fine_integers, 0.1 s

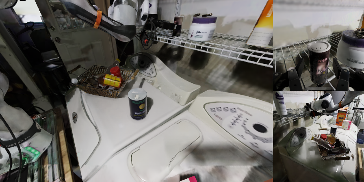R 822 -113 351, 84 -51 -18, -52 -85 1, 67. Camera 277 -535 440, 43 67 -61, 82 -57 -4
82232,-11324,35111,20957,-5807,17476,6685

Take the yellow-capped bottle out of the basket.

82079,-11463,35283,20904,-5876,17448,8633
